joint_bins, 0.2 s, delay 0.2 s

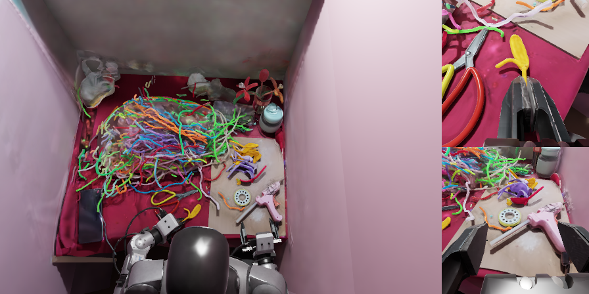R joints 51 -17 13 -42 7 -3 3, 160 -138 95, 92 18 -33, 19 -98 -1, 80. L joints 27 27 0 -29 2 13 -43, 164 99 14, 52 -65 -55, -78 -63 1, 3. Camera 42 -20 1108, 34 1 -94, 5 -100 1

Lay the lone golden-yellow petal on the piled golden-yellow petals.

128 128 128 128 128 128 128 255 125 129 131 98 125 161 127 0
